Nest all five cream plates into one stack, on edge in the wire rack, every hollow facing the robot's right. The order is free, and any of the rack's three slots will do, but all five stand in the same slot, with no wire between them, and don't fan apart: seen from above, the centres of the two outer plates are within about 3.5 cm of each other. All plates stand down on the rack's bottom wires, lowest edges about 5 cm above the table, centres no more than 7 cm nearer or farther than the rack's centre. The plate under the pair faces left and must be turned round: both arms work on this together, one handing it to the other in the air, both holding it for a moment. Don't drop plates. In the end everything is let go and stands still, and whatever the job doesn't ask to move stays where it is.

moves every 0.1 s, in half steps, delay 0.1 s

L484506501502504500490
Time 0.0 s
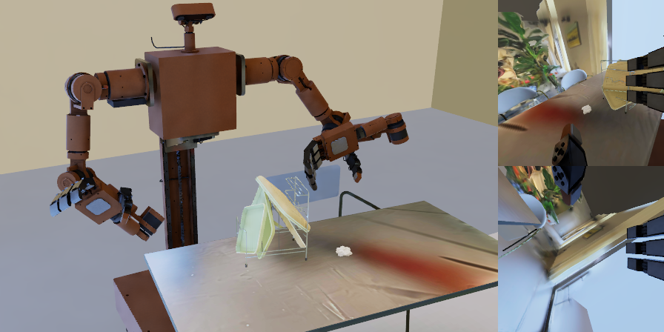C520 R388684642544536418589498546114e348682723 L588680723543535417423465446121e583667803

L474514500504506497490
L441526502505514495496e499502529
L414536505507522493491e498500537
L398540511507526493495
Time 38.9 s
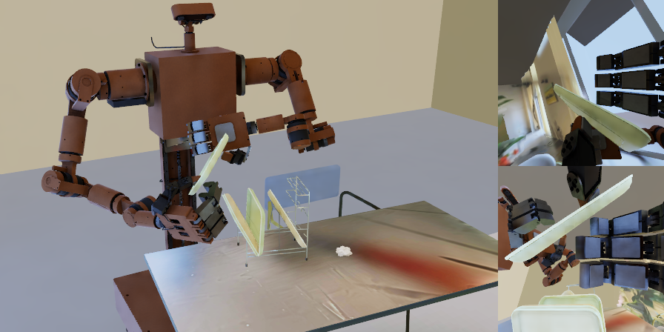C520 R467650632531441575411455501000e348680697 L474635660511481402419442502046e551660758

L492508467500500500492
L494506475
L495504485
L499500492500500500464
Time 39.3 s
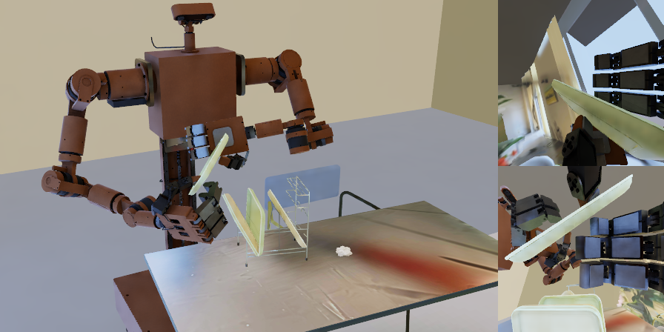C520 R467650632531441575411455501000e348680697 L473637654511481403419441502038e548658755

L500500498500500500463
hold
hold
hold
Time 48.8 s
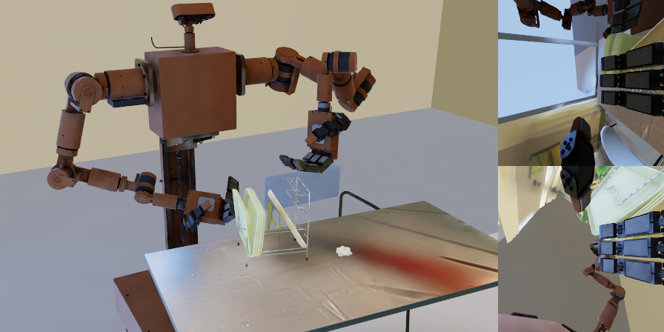C520 R470695702505425434429544445052e332679729 L545634668425479438448578536057e594618758

R603536545552496509500 L601456521475528451500e538486546
R613536543552496509500 L599456522479524449496
R617536541550496510500 L600458525483522446500
R613528533549498512500 L594454524485522446500
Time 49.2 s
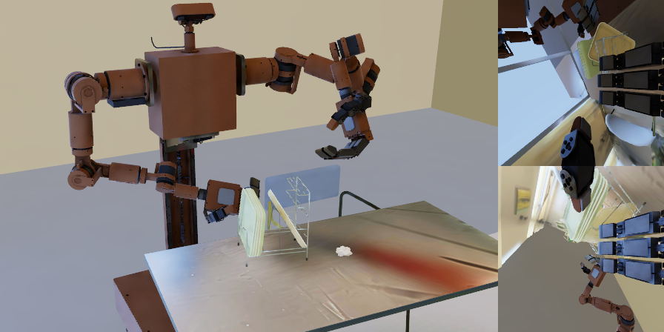C520 R491703711511454412427556462052e350680739 L565625673409501458488595529053e604613768

R610522526547500512500 L590458525489520447500e521492537
R598516516544502511500e604480525 L564470519493512461500e507512515
R587510509542504509500e595480510 L542482511494506477500
R577500499540506509500 L517494505498504490500
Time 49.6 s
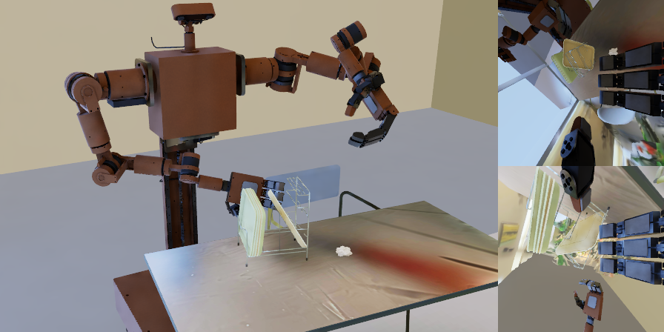C520 R512709716513488402421559482052e371676746 L581618677410528468522595521053e608610775

R572498494542508509500 L506498501e491522485
R552496495531508505500 Le486530476
R532494497519506503500e529506458
R515496495506502501500
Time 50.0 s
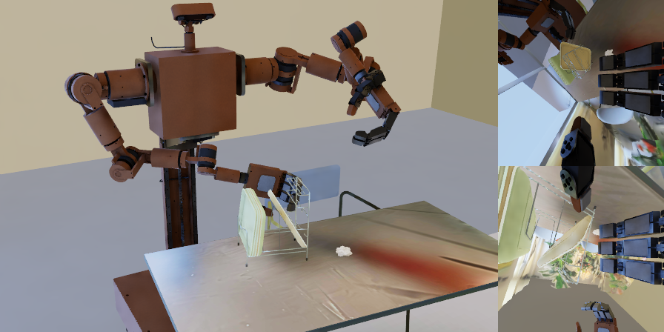C520 R525709715507515401418557503052e386672747 L582617678410530469525595520053e607613774

R505496495
hold
hold
hold
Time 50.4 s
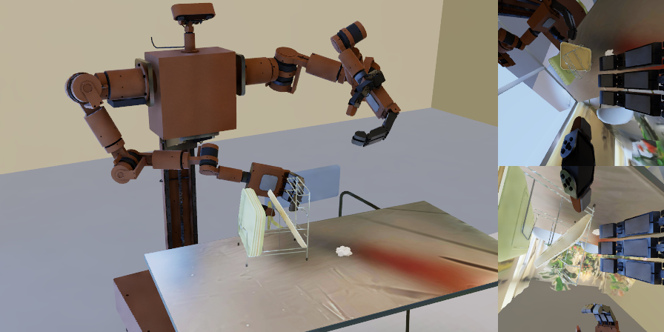C520 R526708714507516401418557504052e387673743 L582617678410530469525595520053e607613774

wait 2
R500498498
R501498496
R501496492
R500494488500498500500
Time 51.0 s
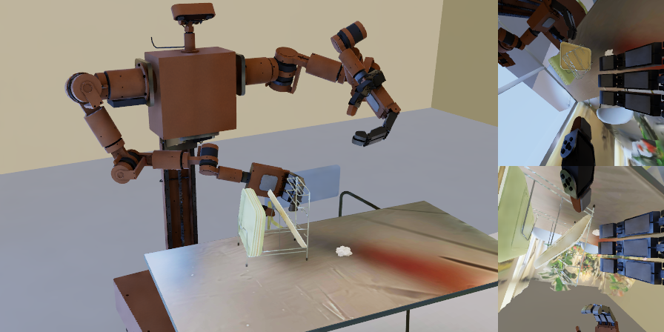C520 R526708714507516402418556503052e387673742 L582617678410530469525595520053e607613774

R501490471500496500490e496516452
R503486457498496500490e497520436
R504488455496498501496
R503492461498500500491
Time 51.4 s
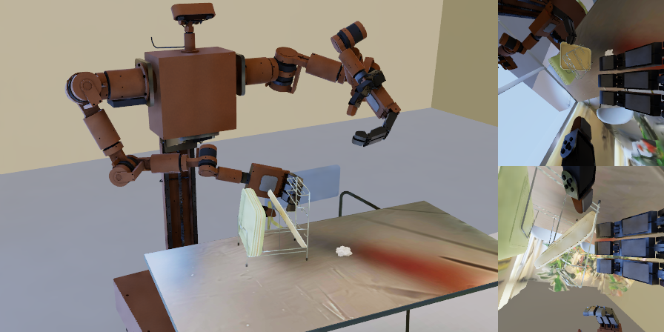C520 R526707707509516402417556502037e387676735 L582617678410530469525595520053e607613774

R503494473
R503496483e501506469
R503498491500500500484e499506472
R501498492498500500483
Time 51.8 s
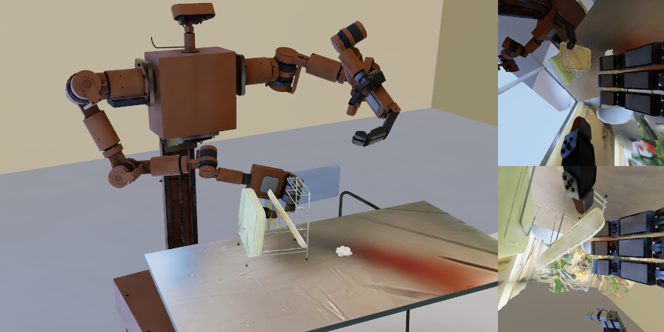C520 R527706703508516402417556502023e388676729 L582617678410530469525595520053e607613774

R501500494500500500496
R501500494500500500492
R499500496
R500500498500500500496
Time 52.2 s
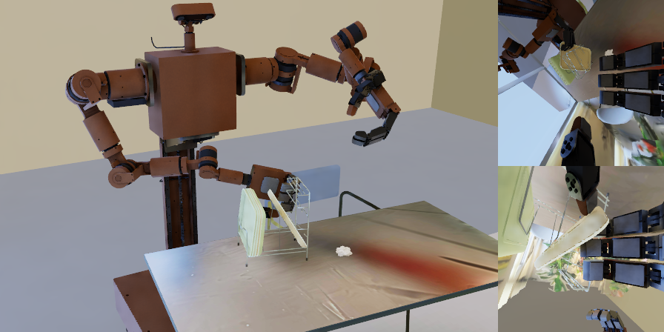C520 R527706702509516402417556502005e388677727 L582617678410530469525595520053e607613774

hold
hold
hold
hold
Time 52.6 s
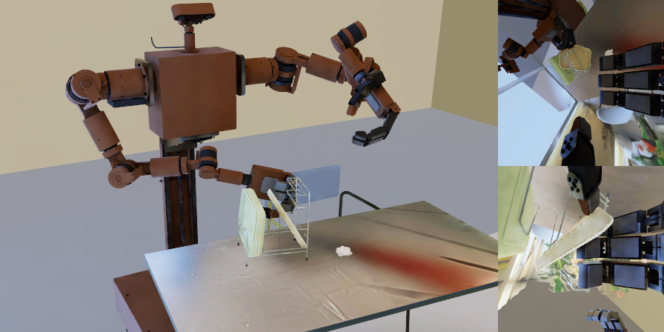C520 R527706702508516402417556502000e388677727 L582617678410530469525595520053e607613774

hold
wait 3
R498496500500496502500
R494494499501494506500
R485486496502488514500
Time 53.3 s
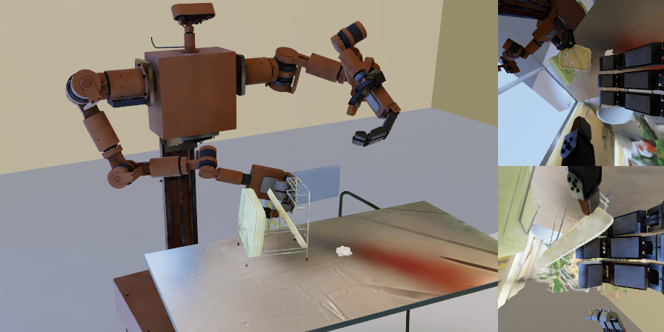C520 R527706702510517402416555501000e388677726 L582617678410530469525595520053e607614774

R479478496501482520500 Le487522482
R479466497505484517500 Le484528478
R482458499511490514500e513496443
R488454502510494510500e513496445
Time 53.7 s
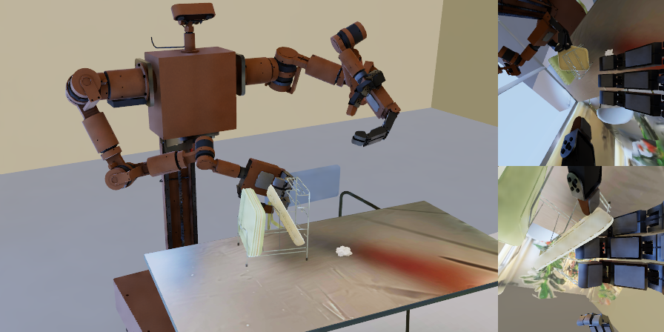C520 R522701702517523404410544494000e389677720 L582617678410530469525595520053e605616772

R492450501505496505500
R494450501503500508500 Le485522482
R496450501500502510500 Le484522480
R498444498497502509500e531482456
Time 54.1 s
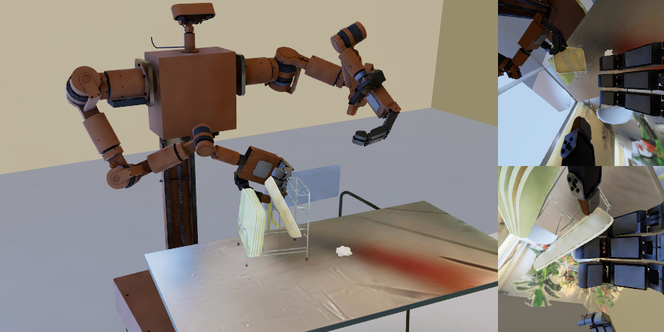C520 R520692702517528406408538495000e393675713 L582617678410531469525595520053e604617771

R493444497497500507500e528480440
R492446487490498504500
R487452486489496504500
R484452480488494502500e509484444 Le487516484
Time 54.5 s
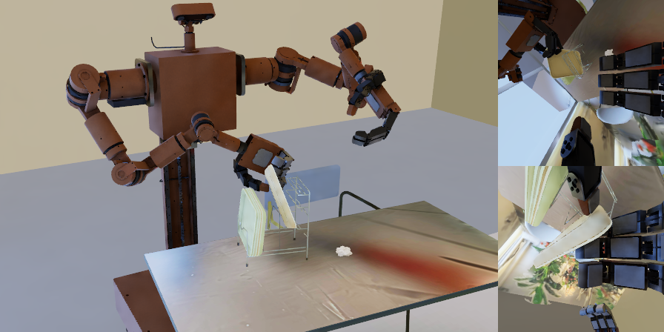C520 R519681701516526405406533493000e398672705 L582617678410531469525595520053e604619770

R483450474488492500500e504482428 Le487516484
R486452468490492502500
R488454468494492503500
R491456469494492503500e513466433
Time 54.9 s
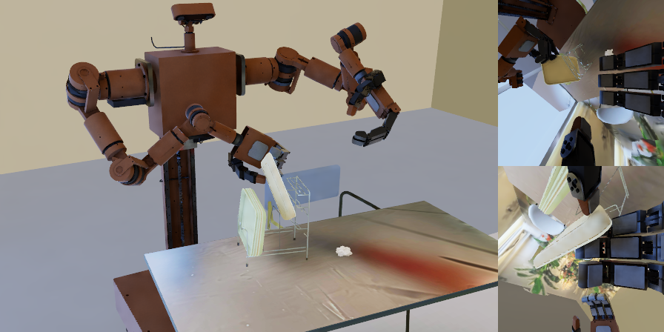C520 R516671696521519404406531486000e400668694 L582617678410530469525595520053e602620768

R493460471495494505500e514460431
R494458475492492503500
R492458479492490501500 Le490512488
R494458477494486499500 Le488512488
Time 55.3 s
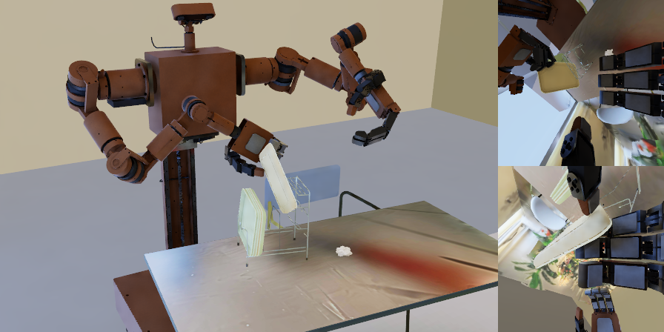C520 R514662690526515405406528479000e402661682 L582617678410531469525595520053e602621768

R494458475493482497500e494474452
R497466470489486496500
R500474464485490496500
R503482457483494497500
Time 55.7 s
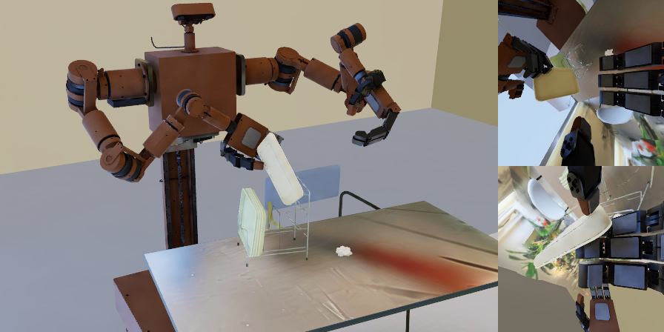C520 R513654685536508407410528467000e402657674 L582617678410530469525595520053e601622767

R509486456481496495500
R516484440472496491500e490498488
R520480426464494490500e487498486
R523474411453490486500 Le492508491
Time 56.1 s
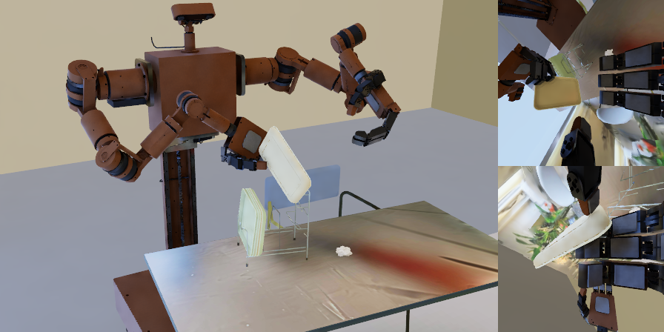C520 R516650674541488409413526458000e399654669 L582617678410531469525595520053e601622767

R526466404446486483500 Le490508490
R520464405444484483500
R516462414442484484500e466504479
R510464419441486486500e470508489
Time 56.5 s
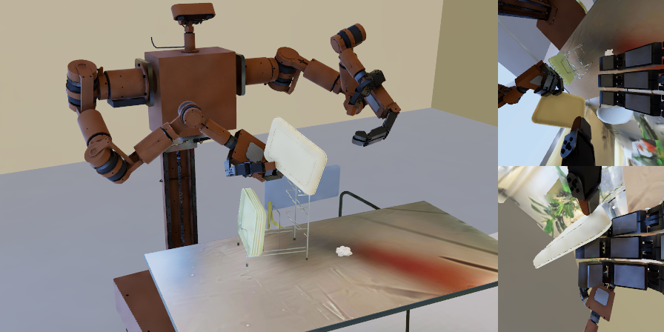C520 R521643655547449428422516439000e393652662 L582617678410531469525595520053e600623766

R505466424439486490500
R500468429438486494500
R496470430438486496500e470492479
R491478437437486501500e475498486 L486506490
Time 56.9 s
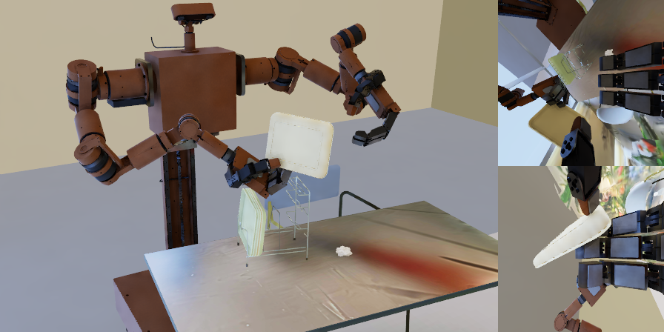C520 R523635641549420464431490428000e386651656 L582617678410531469525595520053e599624765

R488486441438488503500 L472512480498500502500
R485500446439488509500 L438526460499498506500
R483510450439488512500 L411536444499498508500
R482520454440486514500e478494488 L392538439
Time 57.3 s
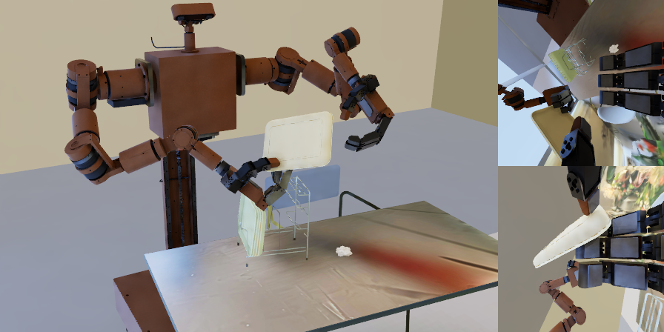C520 R520634630554416509440455434000e380648652 L573621672410528467522596519053e594626760

R479528459440486516500e481502495 L388536438500496502500
R477532461444488518500 L387532442500494498500
R478534465445486520500 L389528446499496496500
R483524472462490515500 L418516461499498496500
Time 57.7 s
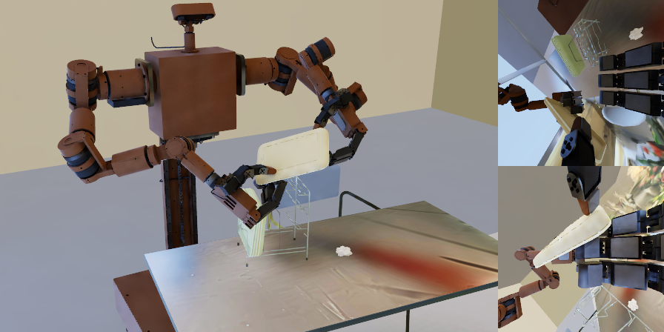C520 R516641622560437549455423455000e375646649 L550628659410527464521596520053e580629748

R488512480477494508500e502514510 L447508477497498496500
R495506493489498504500e509522517 L478502490
L495502497
hold
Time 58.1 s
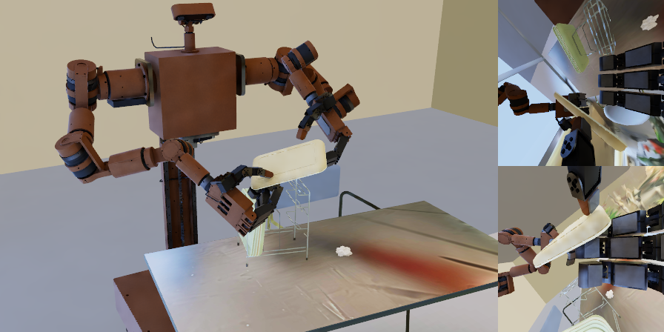C520 R514642618561449560460414467000e374646648 L541630655411528463522596518053e572629743

hold
hold
hold
L495500493502500500500
L489500486
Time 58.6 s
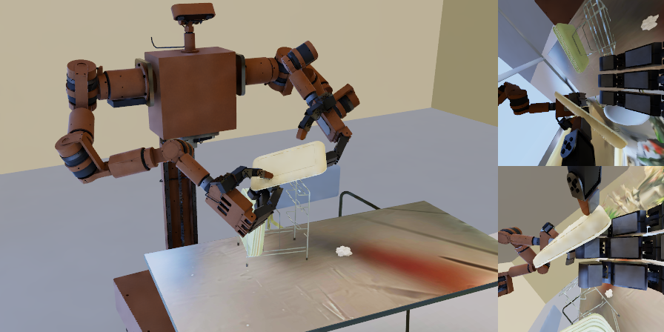C520 R514643618561449560461414467000e374646648 L541630655411528463522596519053e571628743

L476498470506502499500
L468498455510504498500
L468502457506502499493e442490471
L474508464502500498493e444506479
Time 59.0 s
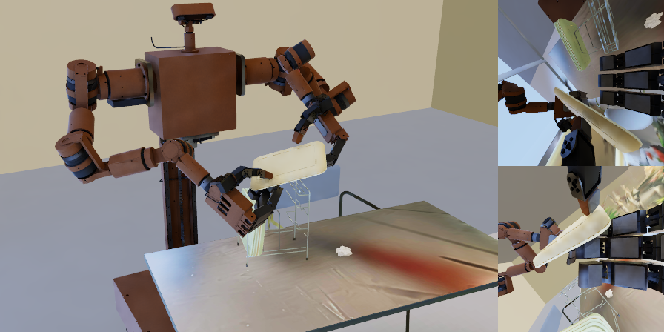C520 R514643618561449560461414467000e374646649 L536630648411530465523594523048e565625739

L476512468502500500495
L479512471500500500492
L484510480
L490506488
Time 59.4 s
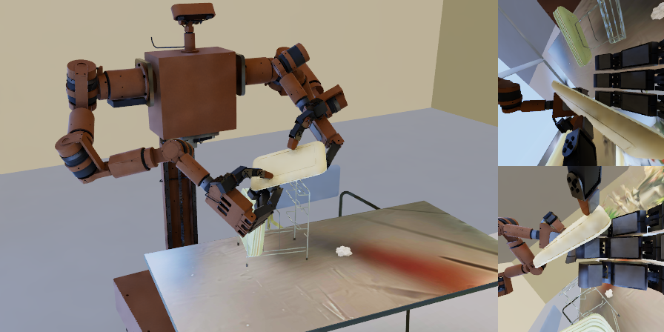C520 R514643618561449560461414467000e374646649 L532632642411531465524594524038e557625736

L495502495502500500464e479508497
L498500498500500500463e484508499
hold
hold
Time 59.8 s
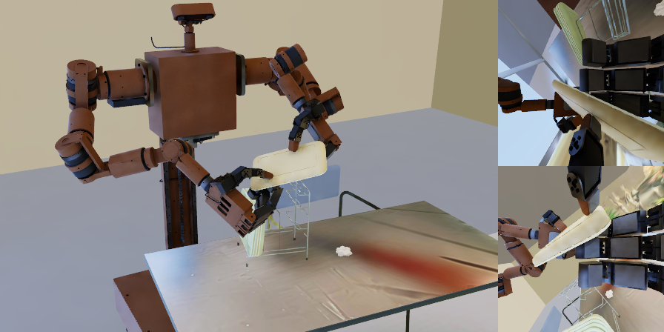C520 R514643618561449560460414467000e374646649 L530632640411531466524594524000e554626735

hold
hold
hold
hold
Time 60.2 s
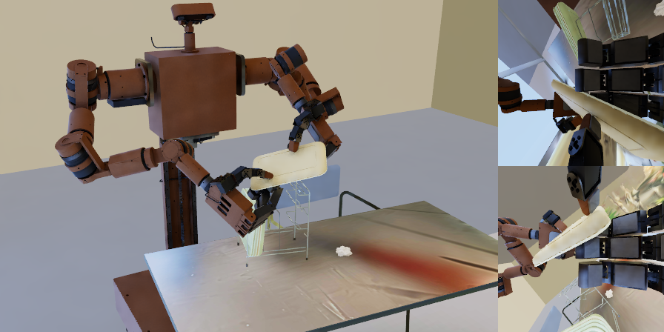C520 R514643618561449560460414467000e374646649 L530633640411531466524594524000e554626735

hold
R500500500500500500514
R500500500500500500508
R500500498500500500515
R500500498500500500514e517528526
R497502494500500500523e518534531
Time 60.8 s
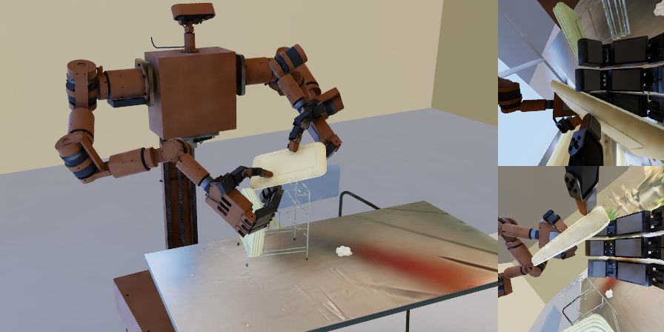C520 R514642618561449561461414467022e374647649 L531633640411531466524594524000e554627735

R494506489502500500517 Le484510499
R480516469500500500513 Le482510499
R469522451500500500506e490516512
R448528434500502498506e478522514 L492502501501498508500
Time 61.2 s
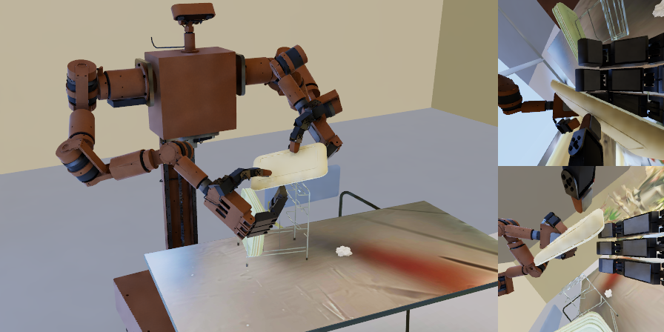C520 R512644615560449561460414467049e374650652 L531633640412531465524594524000e552628735

R434530424501504496505 L484502501501494516500
R413532422500510490511 L466506502500486535500
R397528422498514486513 L450512507501480551500
R387532424496516489513 L443514510506478556500
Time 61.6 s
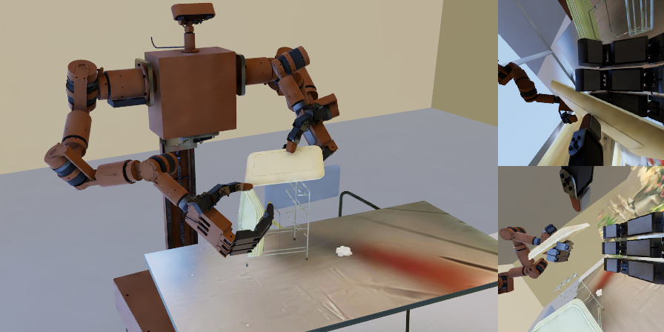C520 R497649599560445558454417469064e365654654 L526633640410514458504597524000e549630735

R386532426494516489510 L441514512508476557500
R386530428492516489513 L441512512510474557500e460520505
R385528431492518491510 L442514514514474556500e466518506
R385528435493520493513 L442512518518476556500
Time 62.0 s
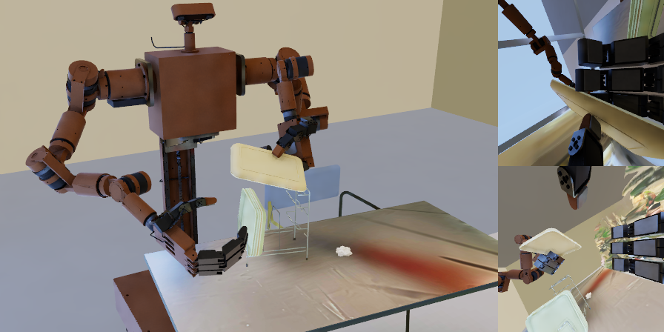C520 R475655585562442553444420478084e349658657 L514636643421481441460588526000e539635736

R390528440493520493509 L440512518520474555500
R420522457493514497506e453500512 L443514520523472553500e454512506
R447514473496508499500e468496505 L445514522525474552500e465510506
R474508488 L448512525529476550500
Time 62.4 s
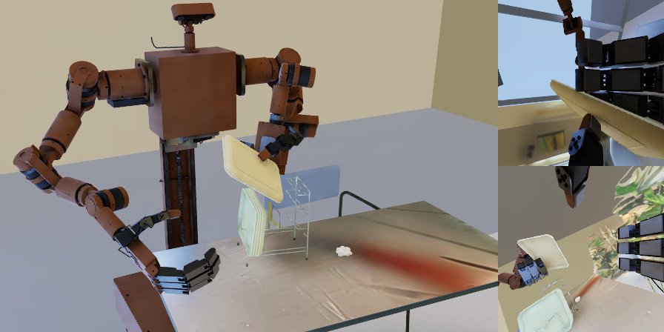C520 R455659574565441548438422488098e339660661 L503638646447465423424561524000e529638737

R491504493 L450514527530474548500
R497504496 L452514529534472545500e489508506
R498504498 L454518530538474542500
R498504498 L463522531541474538500
